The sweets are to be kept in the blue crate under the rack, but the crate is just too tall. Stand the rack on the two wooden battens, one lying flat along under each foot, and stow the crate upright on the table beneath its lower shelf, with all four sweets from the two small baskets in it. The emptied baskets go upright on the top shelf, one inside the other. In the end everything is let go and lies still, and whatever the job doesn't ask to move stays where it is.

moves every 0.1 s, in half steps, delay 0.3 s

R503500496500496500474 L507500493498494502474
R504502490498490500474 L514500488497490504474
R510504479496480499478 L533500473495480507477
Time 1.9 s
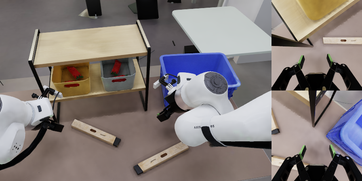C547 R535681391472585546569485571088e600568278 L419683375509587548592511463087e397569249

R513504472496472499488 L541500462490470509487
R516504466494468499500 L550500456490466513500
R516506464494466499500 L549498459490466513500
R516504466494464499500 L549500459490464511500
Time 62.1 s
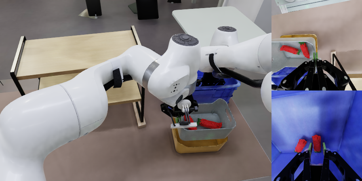C547 R589698426500600498600500503042e596579321 L543667366508600500401508494003e443596290

R490434486500488500500 L504550503
R485438481502484498500 L502536502502502498521
R485438477502480498500 L502522502502502498521
R484438473502480498500 L500502502502500500519
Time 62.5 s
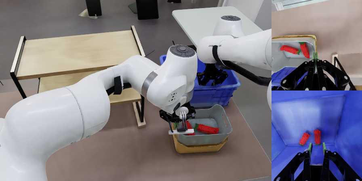C547 R588686425500600499600500507042e596576316 L543676366509600500401509494003e443597291

R486438473500480500500 L498494502500500502510
R486444471502478500500 L494470501
R485448469502476500500 L488448500
R485462457504474499500 L474446498
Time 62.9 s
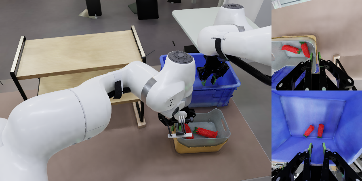C547 R585673421500600500598500521042e596573308 L543679366509600501401509495023e443597291

R486470449504472499500 L462462496
R488484439504468499500 L448486495
R488490437506466499500 L440492494
R487500433504466499500 L434496493502498498508
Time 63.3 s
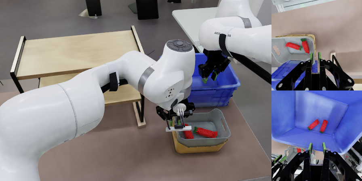C547 R581662412500600502591500542042e597570296 L538669366508600500400508495024e439592289

R489502431504466499500 L432498493502498498508
R491508432502466498500 L432502493500500498506
R493512434500466498500 L430500495
R491516434498464498500 L432500495
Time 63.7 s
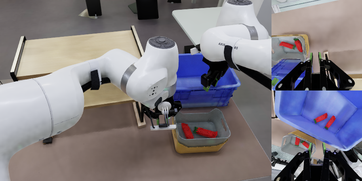C547 R579660400499600504578498562042e598568284 L527667365509600501401509495029e432585285

R492516436498464498500 L432500493
R495516434498466500500 L438500494
R496514440498470500500 L446500497
R497510459500480500500 L462500498
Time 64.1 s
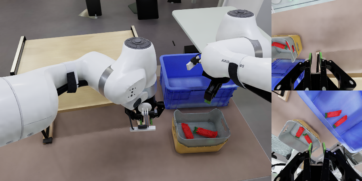C547 R576663384499600502556499583042e600569271 L510666363509600500401509495032e422578278

R497510469500484498500 L480500499
R499508471500484498500 L490502500
R498508473500486498500 L492502501
R500504478500490500500 L492502501
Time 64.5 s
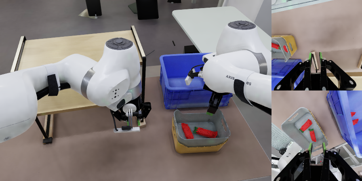C547 R575665375499600501542500591042e603570263 L502666363509600501401509495032e417575274

R501506482500492500500 L494500501
R500504486500494500500 L496500501
R498504486500494498500
R498504486500492498500
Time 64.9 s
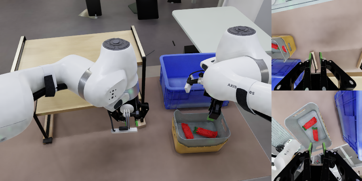C547 R575666371499600500533500594042e604571259 L500666362509600501401509495032e416575273

R499506484500492498500
R500504490
R503502494
R502500498
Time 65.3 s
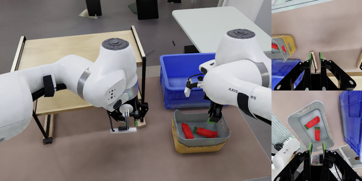C547 R574667367500600500527500596042e605572257 L500666362509600501401509495032e416575273

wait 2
R502510500
R502522500500504500500
R502544502500510500500
R503560505500512500500
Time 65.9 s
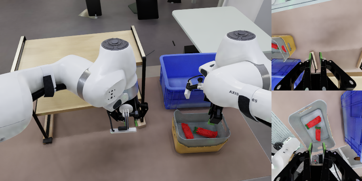C547 R574667367500600500527500596042e606572257 L500666363509600501401509495032e416575273

R501566504502508500500
R499558504
R500542502
R500534502
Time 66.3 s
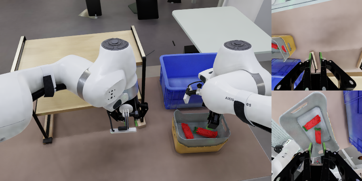C547 R575676367500600499533501594042e605571259 L500666363509600501401509495032e416575273

R501528504
R502526502
R502522502
R500518502
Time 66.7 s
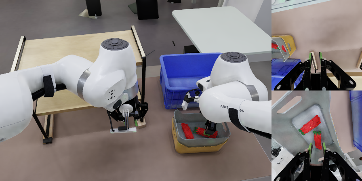C547 R575686367500600500533500594042e604570263 L500666363509600501401509495032e416575273

R499516504
R499516504
R500516502
R502514502500502500460
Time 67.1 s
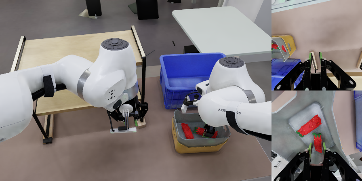C547 R575689367500600500533500594042e603570265 L500666363509600501401509495032e416575273

R502510502500502500460
R500506502500500500462
R500502502500500500472
R500502502500500500479
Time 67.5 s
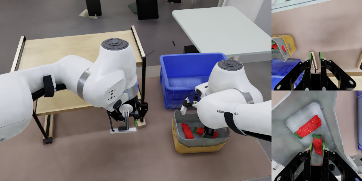C547 R575692367500600500534500594033e602570267 L500666363509600501401509495032e416575273

R500502502500500500479
R500492502500500500479
R500484502
R500460500
R500440498
R500432500
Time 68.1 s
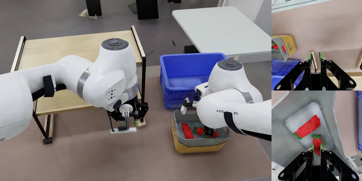C547 R575691367500600500534500594022e603570267 L500666363509600501401509495032e416575273

R497436506500504500490
R495448519500510500490
R493450529498514500490
R491460541498518500490
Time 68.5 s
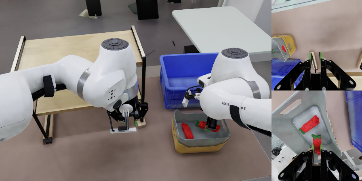C547 R575680368500600500535500594022e604571262 L500666363509600501401509495032e416575273

R490466551498522500490
R489470557500524500490
R488468559498524500490
R488466559498524500490
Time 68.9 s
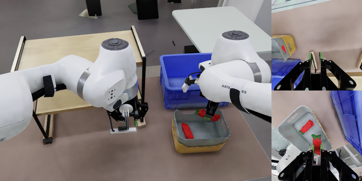C547 R573670375500600500546500589022e602570266 L500666363509600501401509495032e416575273

R488468559498526500490
R488472559498524500490
R489476557498522500490
R486482561496520499490
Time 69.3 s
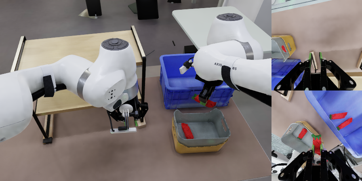C547 R571664388500600500561500579022e599568277 L500666363509600501401509495032e416575273

R488486561494518499490
R486492562492518497490
R485494564490516496490
R486504561492516497490
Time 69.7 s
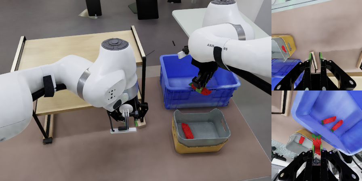C547 R569660400500600499573501568022e596569289 L500666363509600501401509495032e416575273

R488510559494518497490
R488522549496522497490
R487528542498524498490
R486540534502528500490
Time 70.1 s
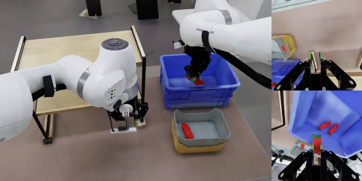C547 R566661413502600493582502558022e593572305 L500666363509600501401509495032e416575273

R485548528504530501490
R484556522506532501490
R485560520508534499490
R485562518508534499490
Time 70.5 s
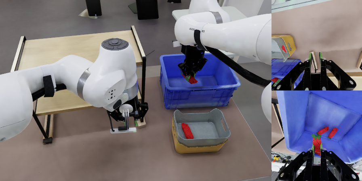C547 R563668422501600492591502540022e591576315 L500666363509600501401509495032e416575273

R487562518506534499490
R489558516506526501490
R492552511504516501490
R495536503504510501490
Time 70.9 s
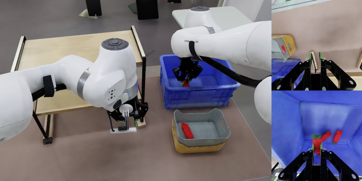C547 R561681426501600497599500516022e590578319 L500666363509600501401509495032e416575273

R498528502
R500526502
R500524502
R500520502
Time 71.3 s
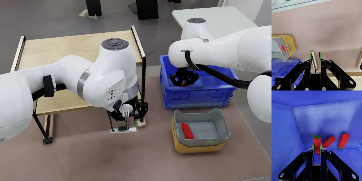C547 R559692428500600500600500505022e589580323 L500666363509600501401509495032e416575273

R500514500
R500512500
R500512502
R500512502
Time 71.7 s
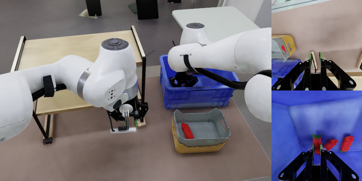C547 R559697428500600500600500504022e588581324 L500666363509600501401509495032e416575273

R500510500500500500520
R500508500500500500520
R500502500500500500520
R500500502500500500512
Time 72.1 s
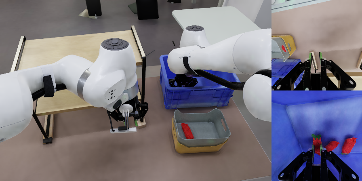C547 R559699428500600500600500504022e588582325 L500666363509600501401509495032e416575273

hold
hold
hold
R500490500
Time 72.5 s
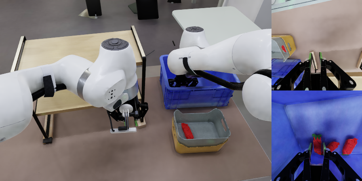C547 R559700428500600500600500504042e588582325 L500666363509600501401509495032e416575273

R500480500
R500456498
R501440496
R500432486
R499436480498498500500
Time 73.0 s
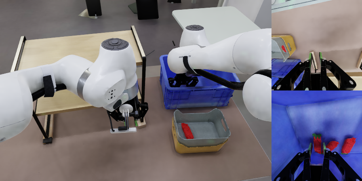C547 R559697428500600500600500504043e588582324 L500666363509600501401509495032e416575273

R499440471498496502500
R500440465498496502500
R500440464498496502500
R498440461496494501500
